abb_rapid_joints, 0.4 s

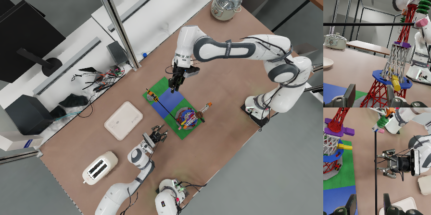R joints 7 38 36 -64 24 98 -146, 519 0 382, -41 59 -70, 14 80 59, 39. L joints 68 69 -72 -147 -54 150 138, 377 196 172, -2 -100 2, -97 2 25, 44. Camera 409 205 1181, 10 -9 -99, -68 -74 0
T_ROB_R: MoveAbsJ [6.7,37.9,36.5,-64.5,24.0,98.4,-145.5], vmax, fine, tool0;
T_ROB_R: g_MoveTo 39.2;
T_ROB_L: MoveAbsJ [68.5,69.3,-72.3,-147.2,-54.2,150.1,138.0], vmax, fine, tool0;
T_ROB_L: g_MoveTo 43.9;

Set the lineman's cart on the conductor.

T_ROB_R: g_MoveTo 39.4;
T_ROB_L: MoveAbsJ [68.4,69.9,-72.3,-146.9,-54.1,150.6,138.3], vmax, fine, tool0;
T_ROB_L: g_MoveTo 44.1;
